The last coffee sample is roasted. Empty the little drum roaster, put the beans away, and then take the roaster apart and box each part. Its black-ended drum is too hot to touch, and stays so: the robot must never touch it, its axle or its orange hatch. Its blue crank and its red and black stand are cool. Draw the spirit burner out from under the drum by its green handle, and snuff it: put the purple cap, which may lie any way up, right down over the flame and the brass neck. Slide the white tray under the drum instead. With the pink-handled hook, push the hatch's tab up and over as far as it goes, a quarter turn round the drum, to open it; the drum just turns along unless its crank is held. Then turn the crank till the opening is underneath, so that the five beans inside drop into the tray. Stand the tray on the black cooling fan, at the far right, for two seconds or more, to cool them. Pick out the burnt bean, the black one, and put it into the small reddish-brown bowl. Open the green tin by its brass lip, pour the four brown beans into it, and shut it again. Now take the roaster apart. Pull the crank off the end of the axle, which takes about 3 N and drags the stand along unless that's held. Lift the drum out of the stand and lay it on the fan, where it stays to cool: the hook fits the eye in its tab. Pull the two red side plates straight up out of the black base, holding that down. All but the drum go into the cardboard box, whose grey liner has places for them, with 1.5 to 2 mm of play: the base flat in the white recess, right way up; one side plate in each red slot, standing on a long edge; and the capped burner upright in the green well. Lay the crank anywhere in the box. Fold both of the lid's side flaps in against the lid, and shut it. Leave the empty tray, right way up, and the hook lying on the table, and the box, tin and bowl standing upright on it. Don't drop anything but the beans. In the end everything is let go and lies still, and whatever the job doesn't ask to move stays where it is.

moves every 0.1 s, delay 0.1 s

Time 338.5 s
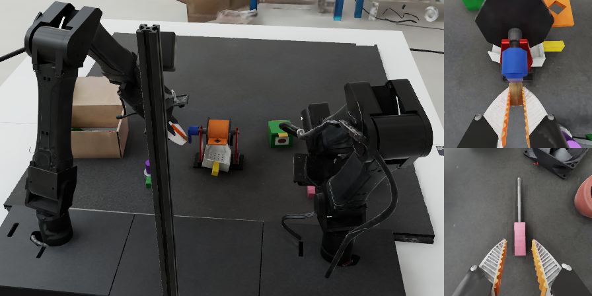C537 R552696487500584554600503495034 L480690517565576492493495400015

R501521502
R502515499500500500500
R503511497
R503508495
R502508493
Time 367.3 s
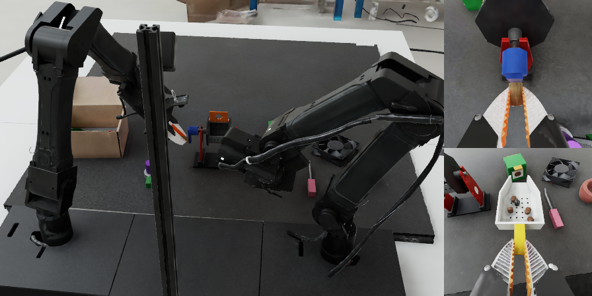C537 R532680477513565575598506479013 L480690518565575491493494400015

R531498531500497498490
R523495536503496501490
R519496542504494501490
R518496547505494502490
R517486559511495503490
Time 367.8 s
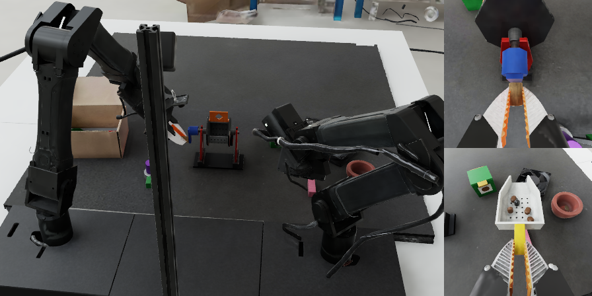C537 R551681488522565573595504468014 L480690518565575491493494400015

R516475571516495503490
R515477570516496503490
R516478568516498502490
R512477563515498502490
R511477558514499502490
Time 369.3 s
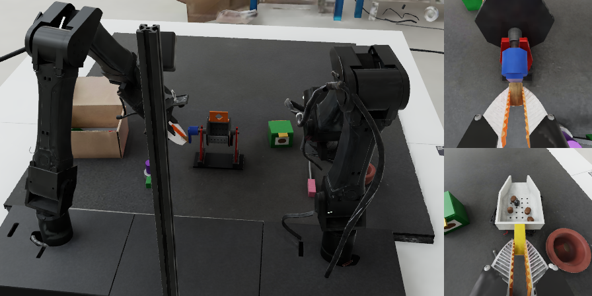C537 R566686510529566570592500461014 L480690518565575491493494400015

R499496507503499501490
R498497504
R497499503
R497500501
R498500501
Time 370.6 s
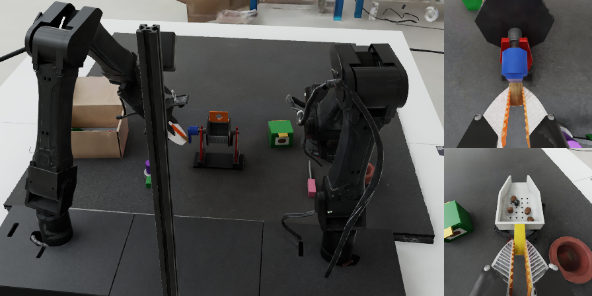C537 R565686513528563572593502462014 L480690518565575491493494400015

R500523490499500500490
R500518495
R499513500
R499507500
R500504498
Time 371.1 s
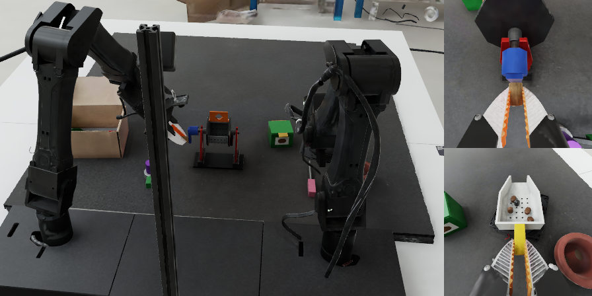C537 R565692512528565571593502462014 L480690518565575491493494400015

R500502497
R500502496
R500503495
R500504495
R500504495499500500519
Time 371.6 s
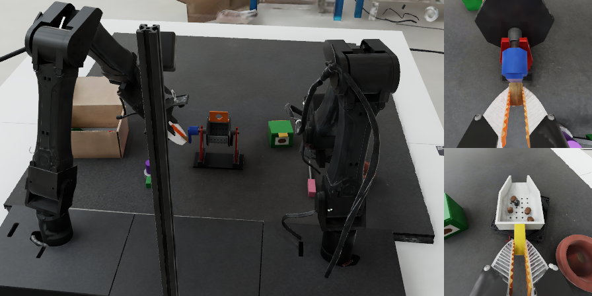C537 R565691513528563572593502462014 L480690518565575491493494400015

R500505494499500500519
R500505494499500500516
R500505494
R500504496
R500502498
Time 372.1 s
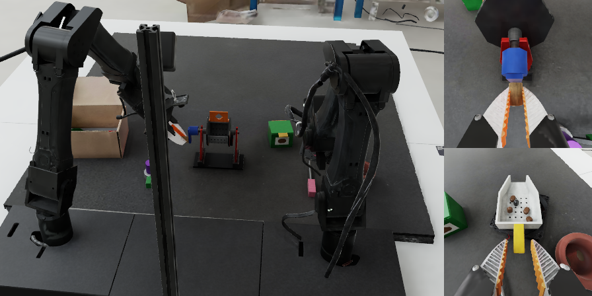C537 R565691512528563573593503462031 L480690518565575491493494400015

R500502498
R500502498
R500502498
R500502498
R500502498
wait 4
R499492499
R497484498
R496476496498500499500
R495470497497499498500
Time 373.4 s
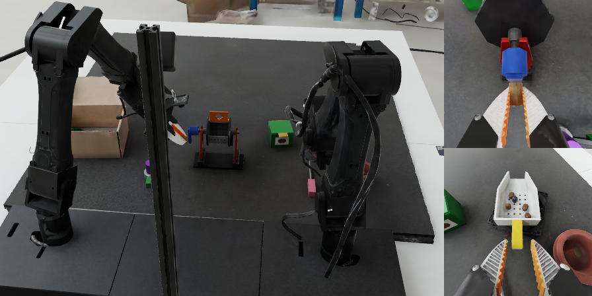C537 R565690510527564572593502463031 L480690518565575491493494400015

R497471502490487496500
R499474506484476493500
R500483512479463491500
R499491515476455490500
R498498515473451490487
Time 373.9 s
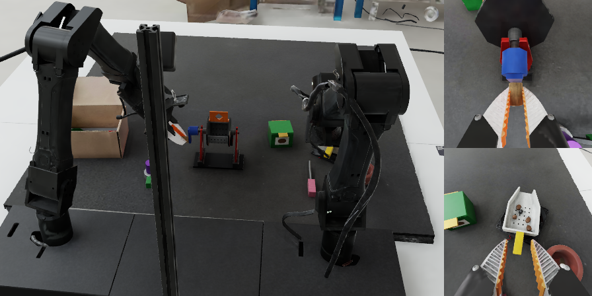C537 R566681515516573567599490486031 L480690518565575491493494400015

R497504513471450490487
R498505510471450491493
R500503507471450491500
R502501505471451492500
R502499502471452493500
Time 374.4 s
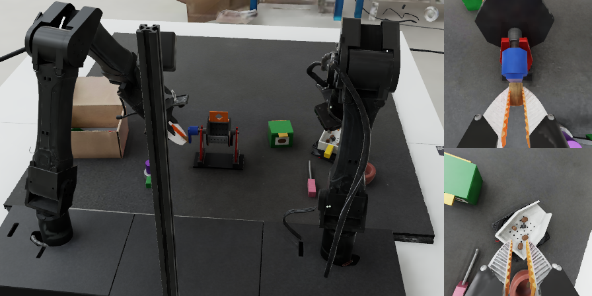C537 R569683524498590543588481544019 L480690518565575491493494400015

R505499498472457493500
R508500496473462492500
R503506494477470494500
R498510496481477496500
R499515495487486498500
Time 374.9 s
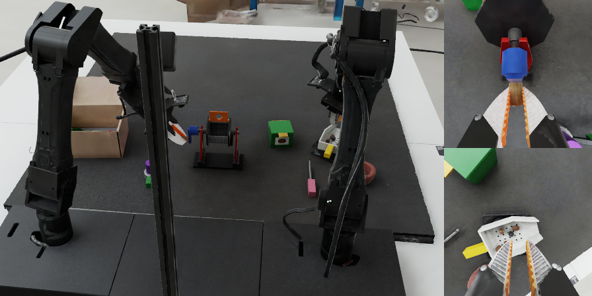C537 R572685530495598519560488579019 L480690518565575491493494400015

R502516497492493499500
R501510497495496500500
R501504498496498500500
hold
R500498499
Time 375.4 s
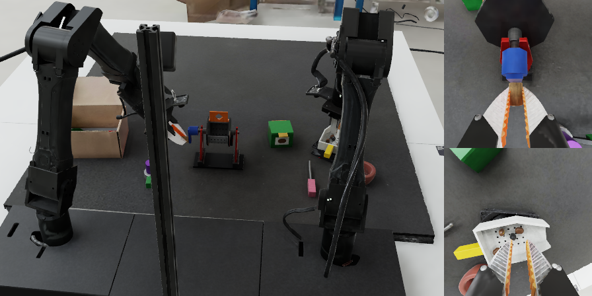C537 R572689529495599513556492582019 L480690518565575491493494400015

R500497499
R500497499
R500498499
R500499497
R499500495
R499500496
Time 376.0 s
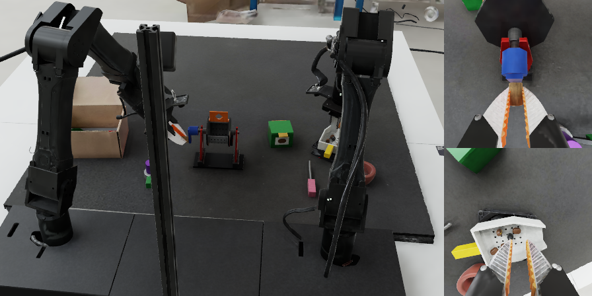C537 R572689530495599512555493583019 L480690518565575491493494400015

R499500498
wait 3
R501502499
R501505497499501500500
R501505497
R500504497
R500504497
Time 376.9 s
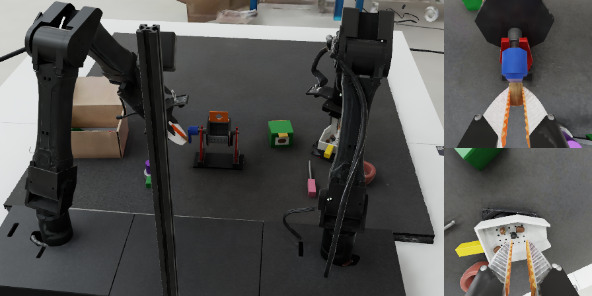C537 R572689529495599510555494583019 L480690518565575491493494400015

R500503497
R499503497
R499503497
R499503497
R500503497
R500503497
R499502498
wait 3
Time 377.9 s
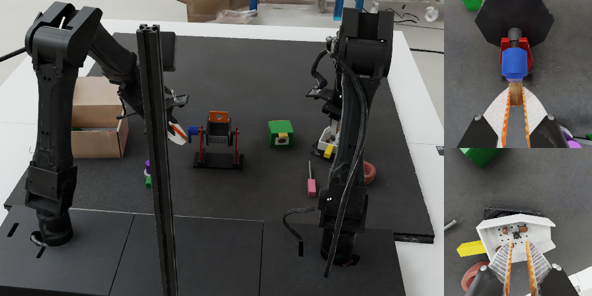C537 R572690528494599509555496583019 L480690518565575491493494400015

hold
R500503501
R500507500499500500500
R500510500
R501511501498500500500
R501512501
R501512501
R501508503
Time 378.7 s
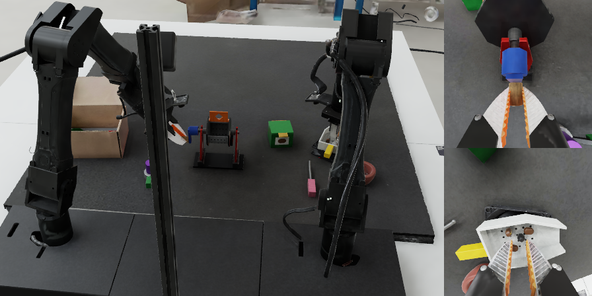C537 R572693526494600506555499583019 L480690518565575491493494400015

R501505503
R501504503
R501503503
R501503503
R501503503
R501503502
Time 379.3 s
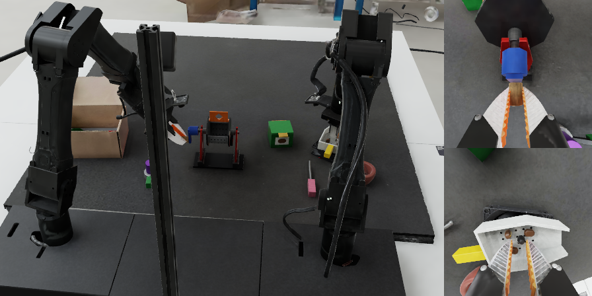C537 R572694527494600506555498583019 L480690518565575491493494400015

R500501502
hold
hold
R500500500500501500495
R500500500500501500495
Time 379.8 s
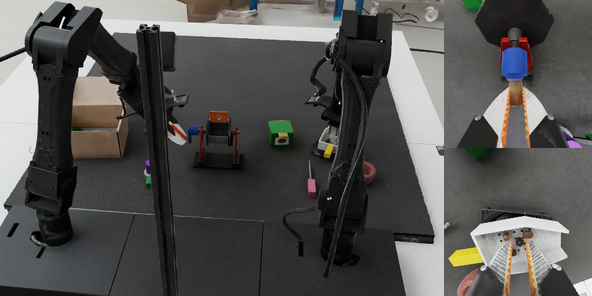C537 R572695527494600507555498583017 L480690518565575491493494400015

R500500500500501500494
R500500500500501500495
R500500500500501500495
R500500500500501500495
R500500500500501500495
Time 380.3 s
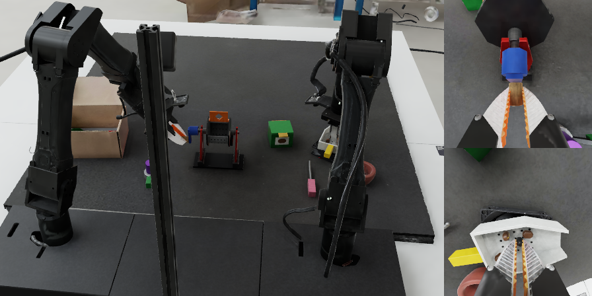C537 R572695527494600507555498583008 L480690518565575491493494400015

R500500500500500500495
R500500500500500500495
R500500500500500500507
hold
hold
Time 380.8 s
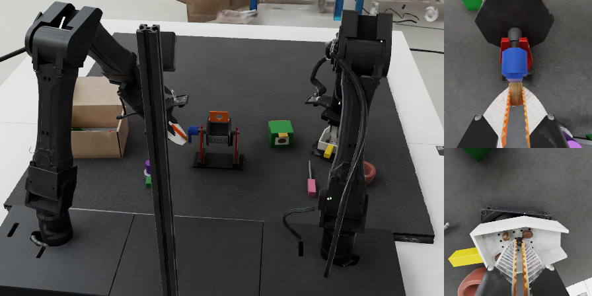C537 R572695527494600507556498583008 L480690518565575491493494400015

hold
R501484504504500499500
R502468508509500498500
R502461509511500498500
R502454511513500497500
R502465508510500498500
R501481504505500499500
R500489502
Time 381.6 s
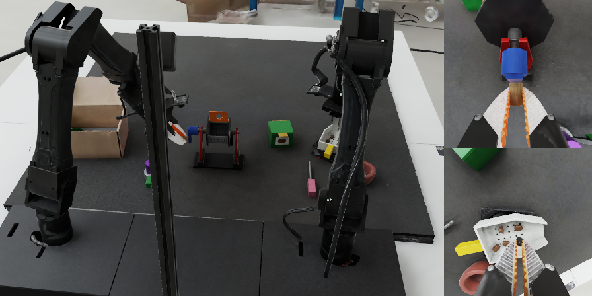C537 R572688529496599514556491583008 L480690518565575491493494400015

R500490502
R500490502
R501490502
R500490502
R500490502
R500490502
R501490502
R501491502
R500491502
R500493502
R500496501
hold
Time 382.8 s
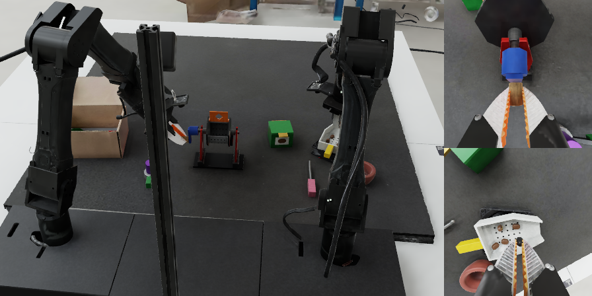C537 R573686530496599516556489582008 L480690518565575491493494400015

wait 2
R504496498503506503500
R508493497507512507500
R510494488510520510500
R511499479511526513500
R509506470513533517500
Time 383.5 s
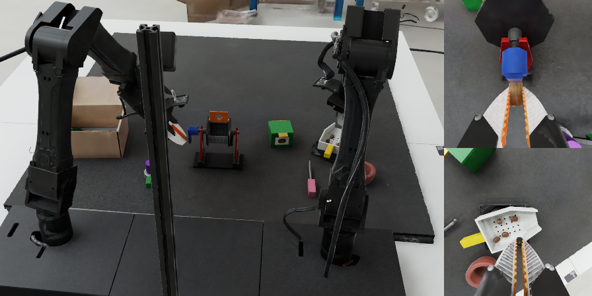C537 R576682525495598522569488572008 L480690518565575491493494400015

R508508467516538520500
R509510464517541520500
R511509466518541520500
R509510473517535517500
R508511477516530514500
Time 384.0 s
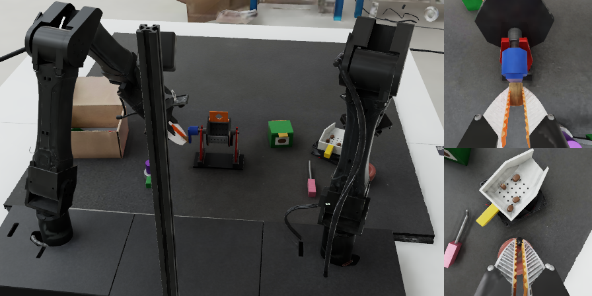C537 R581685505491592538596498528008 L480690518565575491493494400015

R504511483511520509500
R501510484506512504500
R500506494504506502500
R499505499504503501500
R501505502503501501500
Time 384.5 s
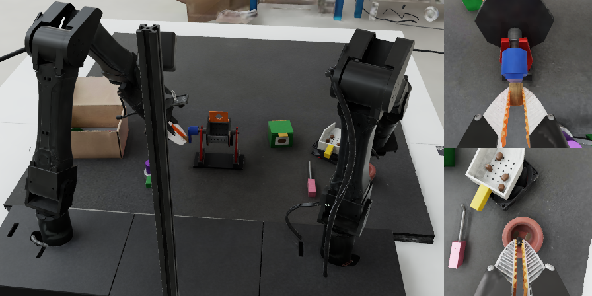C537 R582687499493589544599502510008 L480690518565575491493494400015

R500506501
R500506501
R500506501
R500505501
R500503502
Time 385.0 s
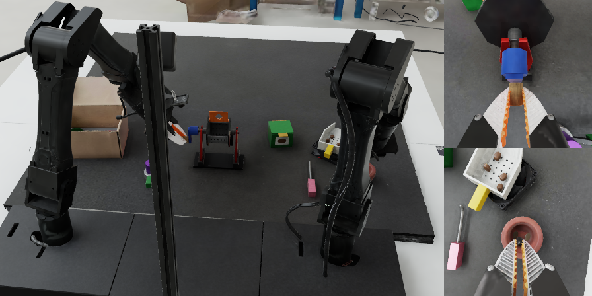C537 R582688498494589545600502509008 L480690518565575491493494400015

R499502502
R499502501
R498503499
R498503498
R499503498
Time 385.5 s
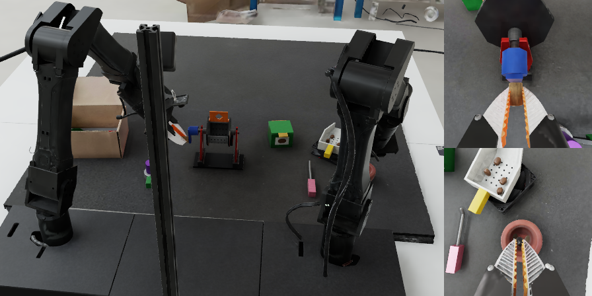C537 R582688499493588547600502510008 L480690518565575491493494400015

R499503498
R499502499
hold
hold
R500510500498500501490
R501519500497500501492
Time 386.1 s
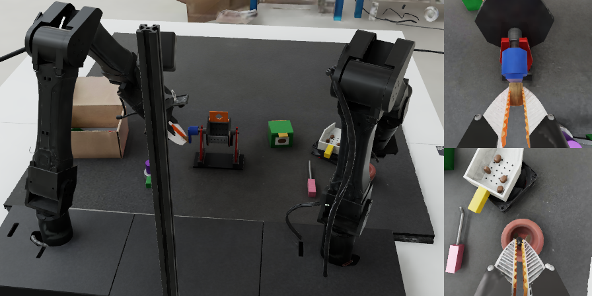C537 R582689499493588546599503510008 L480690518565575491493494400015

R503522504499500500493
R505519507502499498493
R506510509504500497493
R507504509505500497493
R505500507504500497514
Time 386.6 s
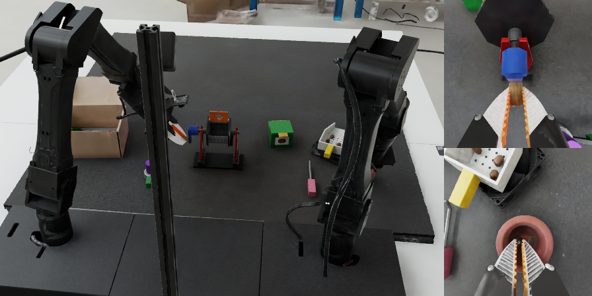C537 R582697499492589544599505510008 L480690518565575491493494400015

R504499505503500498512
R503499503502500499510
R502499502
R502499501
R501500501
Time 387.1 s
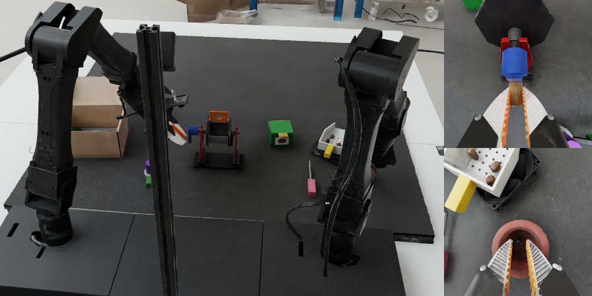C537 R583697500493588546600503509020 L480690518565575491493494400015

hold
hold
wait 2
R501486502501500499500
R502472505502500498500
R493460508504499499500
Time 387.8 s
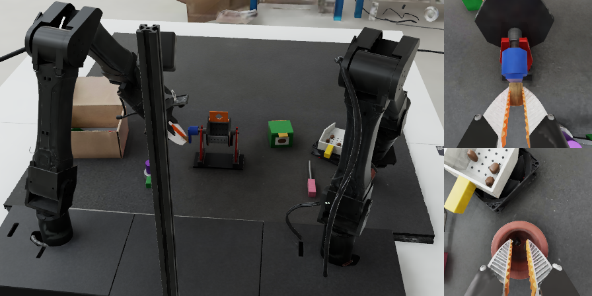C537 R583696501493588547600503509020 L480690518565575491493494400015

R485449511506499500500
R470447523516500501525
R457451532524502503525
R452457536531505504513
R455461539535507503500
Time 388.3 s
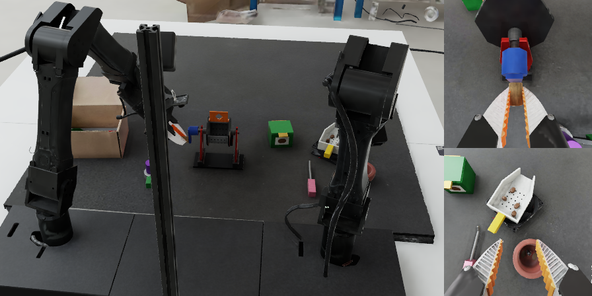C537 R571681507491577563599500514044 L480690518565575491493494400015

R459466541537509503500
R462467544538509502500
R466468541538509503500
R470468538537509504500
R475469532534509505500
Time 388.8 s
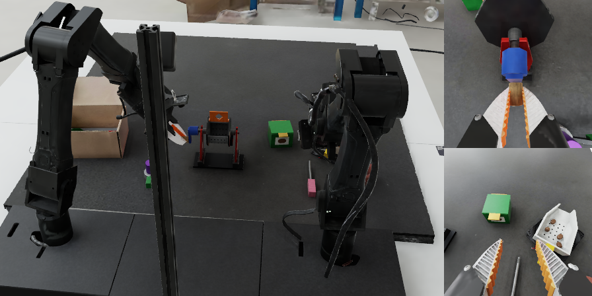C537 R550682516487555582599499516044 L480690518565575491493494400015

R478468529532508505500
R483470524528508505500
R485475520524507505500
R488474520522506505500
R488474520520505505500
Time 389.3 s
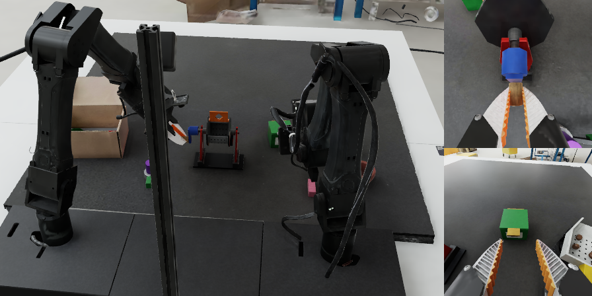C537 R541683520487538591599498515044 L480690518565575491493494400015

R493487513512504504500
R495499506504502502500
R499498505503502502500
R499493506503503502500
R499490507505503502500
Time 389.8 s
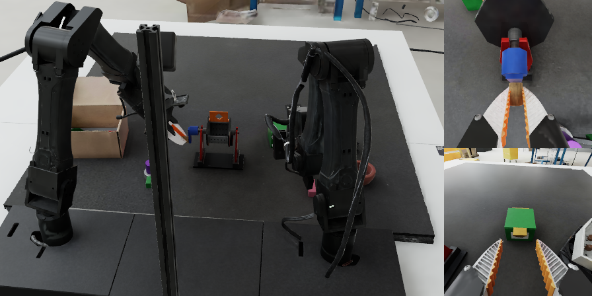C537 R539686521486537592599498516044 L480690518565575491493494400015

R499489507505503502500
R499489507505503503500
R499488507505503503500
R499489507505503502500
R500491506504502501500
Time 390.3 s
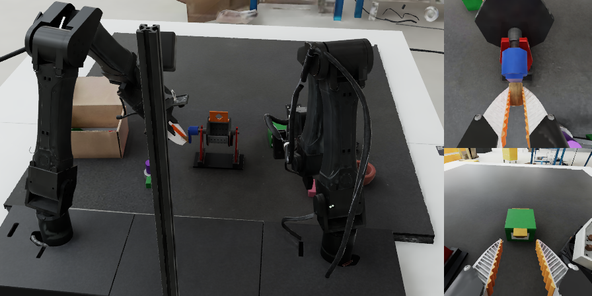C537 R539685521487535593599499514044 L480690518565575491493494400015

R500492505503501501500
R501495504
R500497502
R500498501
hold
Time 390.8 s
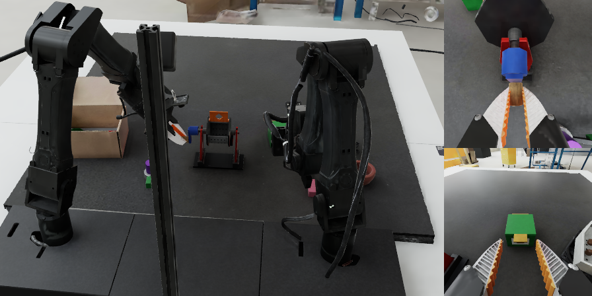C537 R539684522487533594599500513044 L480690518565575491493494400015

hold
R501502503
R501506505500501500500
R500509510
R499512513501502500500
R503514516
R507515516501503500500
R504515512500502500500
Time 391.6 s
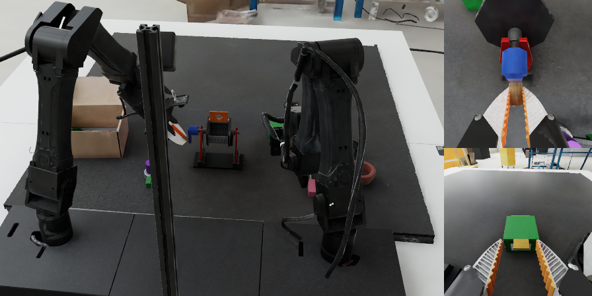C537 R538688528489532594599500512044 L480690518565575491493494400015

R501514508499500500500
R500511504
R500508501
R501506499
R501505498
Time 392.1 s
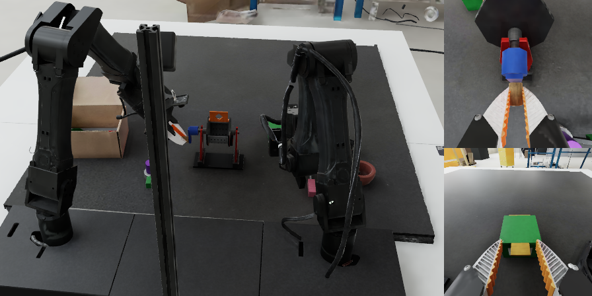C537 R538690531489531594599500512044 L480690518565575491493494400015

R501506498
R501506498
R501506498
R501504498
R500502499
hold
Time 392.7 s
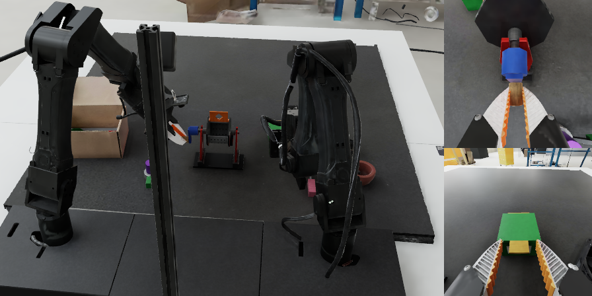C537 R539691530490532594599500511044 L480690518565575491493494400015

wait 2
R500501499499500500495
R500501499499500500495
R500501499499500500490
R500501499499500500490
R500501499499500500490
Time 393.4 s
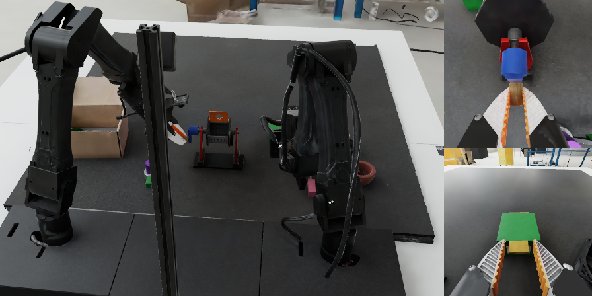C537 R539691530490532594599500511032 L480690518565575491493494400015

R500501499499500500490
R500501499500500500490
R500501499500500500490
R500501499500500500490
R500501499500500500495
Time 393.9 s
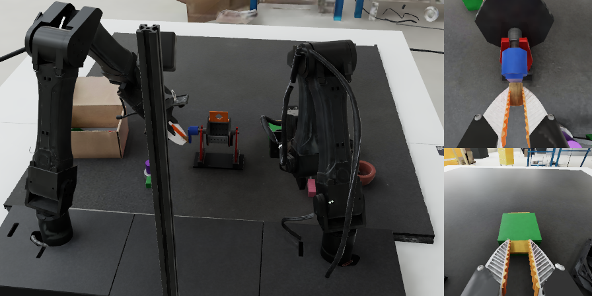C537 R539691530489532594599500511024 L480690518565575491493494400015

R500501499500500500495
R500497499498500500495
R500493500497500500505
R500496498492500499500
R500499497489500499500
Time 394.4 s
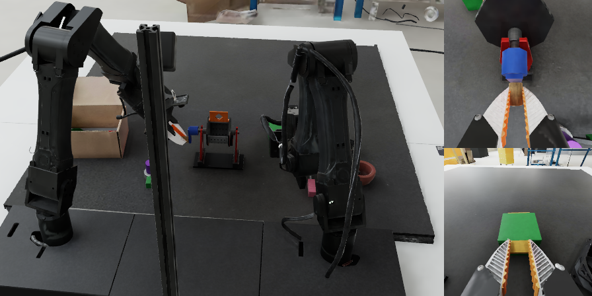C537 R539691530489535593599500511024 L480690518565575491493494400015

R501501496484500498500
R501503496481500498500
R501504494475500498500
R502505492471500498500
R502502489468500498500
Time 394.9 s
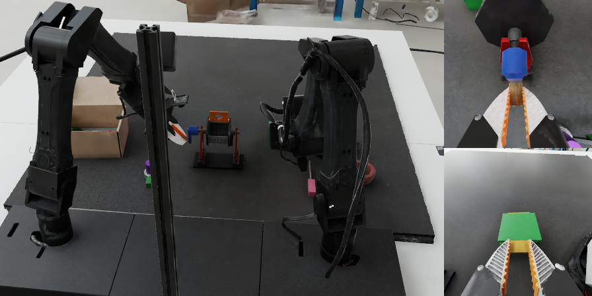C537 R539688531490551586599500511024 L480690518565575491493494400015

R502500486466500497500
R503505481461500497500
R504510477457500496500
R504507474454500497500
R504504471453500497500
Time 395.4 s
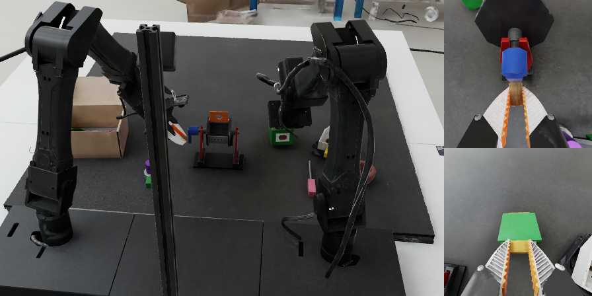C537 R538683534492577563599501511024 L480690518565575491493494400015

R504501470452500497500
R505498468451500496500
R505495467452499496500
R505493467453498496500
R505492467456498497500
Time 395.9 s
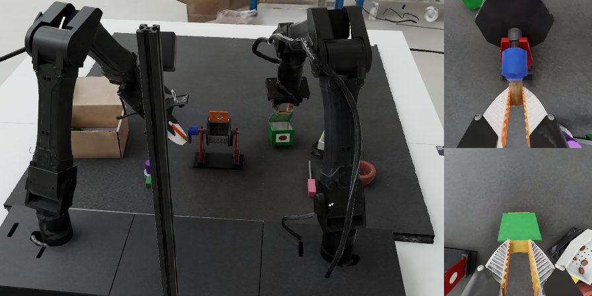C537 R538679539495596526599503510024 L480690518565575491493494400015

R505490468459498497500
R504492471466498498500
R503492475471498498500
R502495485481499499500
R501497496488499500500
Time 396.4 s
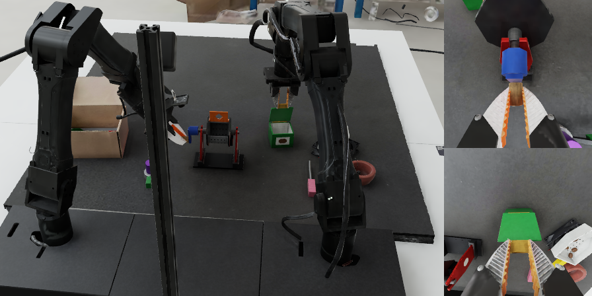C537 R538677542496600501600504509024 L480690518565575491493494400015

R501499496492499500500
R501501496494500500500
R501501490493500500500
R502501487492500500500
R502501487492500500500
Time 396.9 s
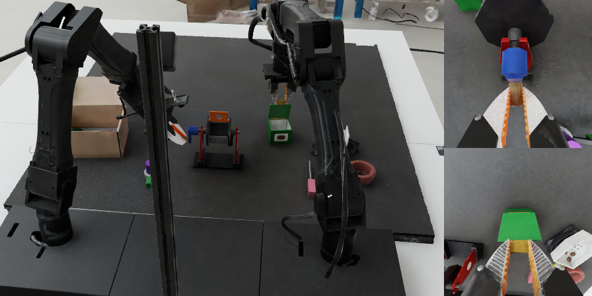C537 R537677546496600501600504508024 L480690518565575491493494400015

R502501486492500500500
R502501485492500500500
R502501485492500500500
R502501485492499500500
R501501485493499500500
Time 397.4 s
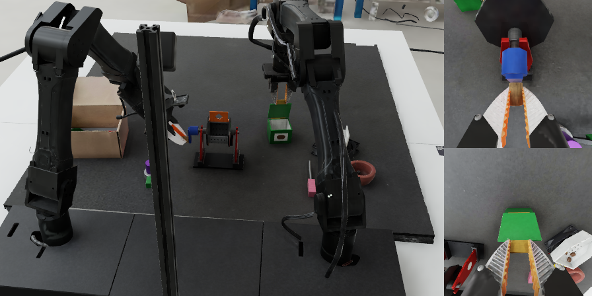C537 R538677546495600500600505508024 L480690518565575491493494400015

R501501486493499499500
R501501488494499499500
R501501491496499499500
R501501495
R500502498
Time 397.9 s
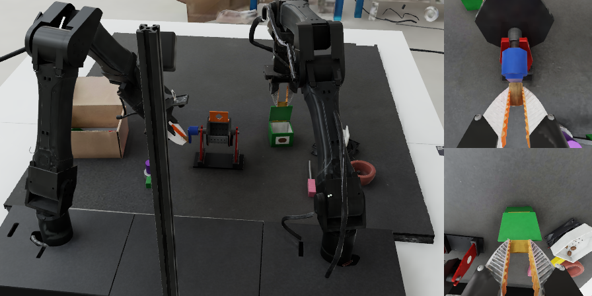C537 R538677543496600495600505508024 L480690518565575491493494400015

hold
hold
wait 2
R500502500500500500521
R500502500500500500521
R500500502501500500513
